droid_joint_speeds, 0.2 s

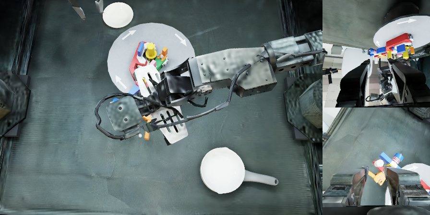R joints 11 8 -1 -2 53 -16, -93 26 206, -6 48 -87, 88 44 18, 27. L joints 48 10 0 -36 100 -69, 160 151 228, -61 -24 -75, 42 -91 -6, 33. Camera -263 -23 776, 33 1 -95, 2 -100 0

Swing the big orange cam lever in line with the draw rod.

[0.24, 0.45, -0.85, -0.29, 1.03, -0.80, 0.60, -0.59, 0.70, -1.11, 0.14, 0.36, 0.05, 0.51]
